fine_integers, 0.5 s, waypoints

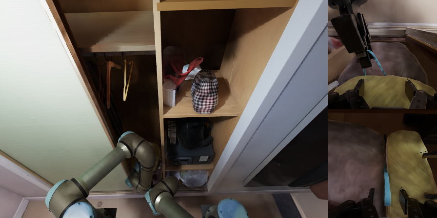R 465 113 408, 97 25 0, 0 0 100, 43. L 485 152 484, 27 0 -96, 0 100 0, 70. Camera -122 -42 1962, 69 0 -73, -3 -100 -2
46505,11275,40812,10814,13898,13925,4292,48454,15184,48444,21,28639,45,6995

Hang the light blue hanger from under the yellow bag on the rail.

46517,11252,40776,10793,13904,13932,361,48395,15170,48396,23,28635,38,6960
